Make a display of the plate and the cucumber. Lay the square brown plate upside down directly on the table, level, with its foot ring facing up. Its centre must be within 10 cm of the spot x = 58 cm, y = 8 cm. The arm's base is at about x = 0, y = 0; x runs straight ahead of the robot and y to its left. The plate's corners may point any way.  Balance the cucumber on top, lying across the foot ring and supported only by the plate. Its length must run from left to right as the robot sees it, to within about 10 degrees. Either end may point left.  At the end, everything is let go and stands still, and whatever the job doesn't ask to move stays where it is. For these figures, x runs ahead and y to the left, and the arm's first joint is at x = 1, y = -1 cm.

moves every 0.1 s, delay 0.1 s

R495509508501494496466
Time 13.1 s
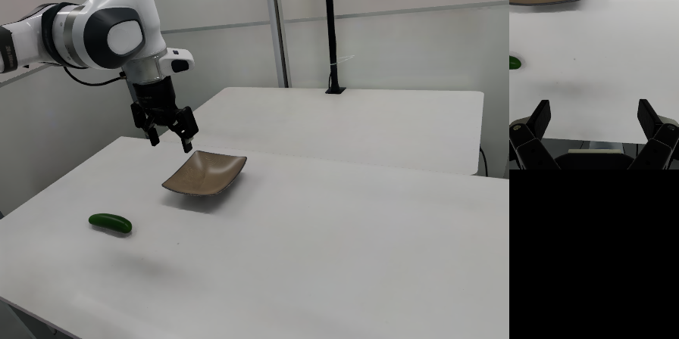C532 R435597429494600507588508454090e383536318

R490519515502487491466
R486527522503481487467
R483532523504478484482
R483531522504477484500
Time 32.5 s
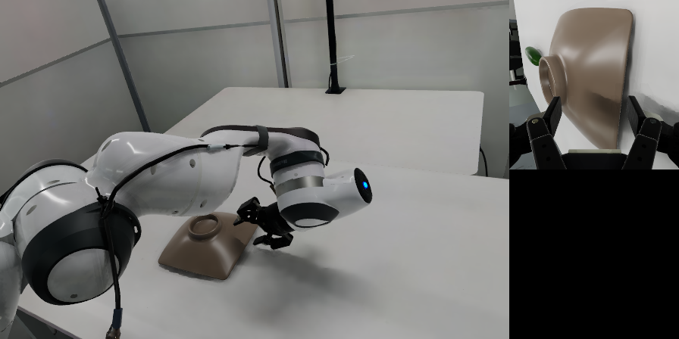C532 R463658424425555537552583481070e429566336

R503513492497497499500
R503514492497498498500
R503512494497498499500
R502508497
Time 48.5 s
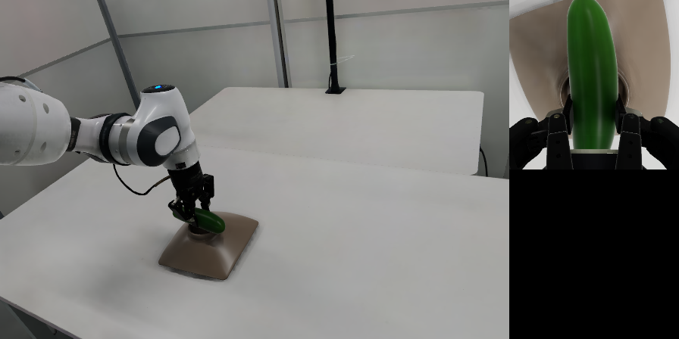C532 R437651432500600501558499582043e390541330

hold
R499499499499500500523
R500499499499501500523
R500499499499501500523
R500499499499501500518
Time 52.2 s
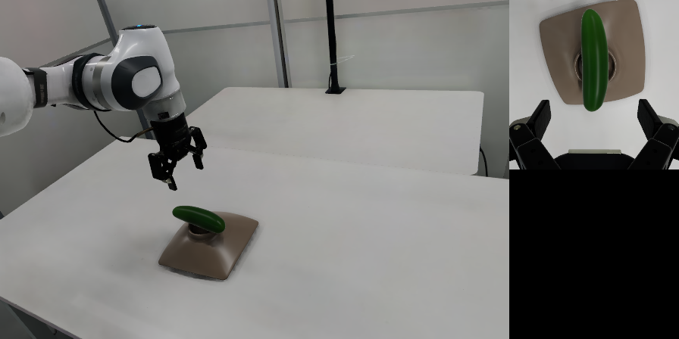C532 R437620432500600500558500582089e386538324

hold
hold
hold
hold
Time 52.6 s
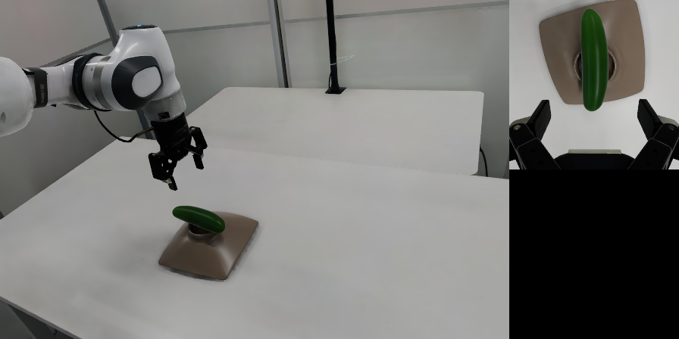C532 R437620432500600500558500582089e386538324

hold
hold
hold
hold
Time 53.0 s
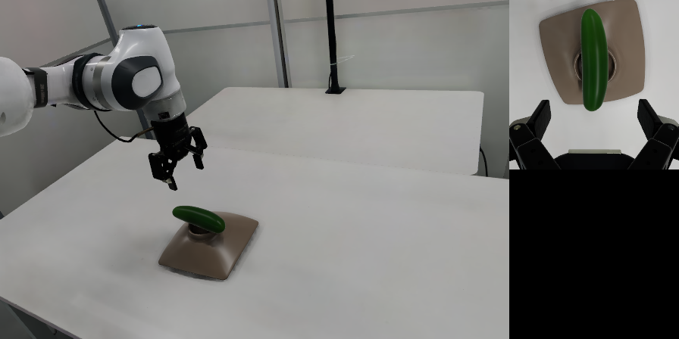C532 R437620432500600500558500582089e386538324

hold
hold
hold
hold
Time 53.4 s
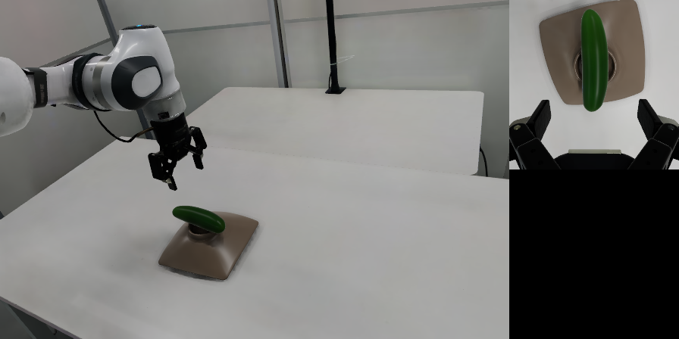C532 R437620432500600500558500582089e386538324

done
